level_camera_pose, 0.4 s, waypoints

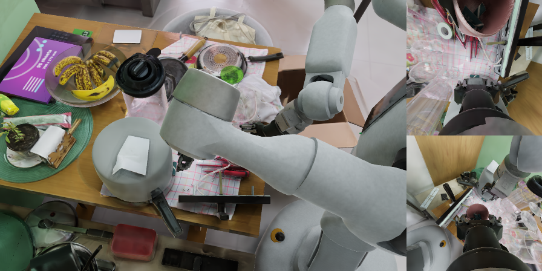R 96 904 492, -63 77 -5, -45 -31 83, 80. L -79 976 501, -30 95 2, -4 1 -100, 55. Camera 1040, 0 85 52, 100 0 0
R524726373437577495455469583080 L480744375470595502496501400055

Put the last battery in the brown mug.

R524726373437577495455468583062 L476757376468595502496500400056
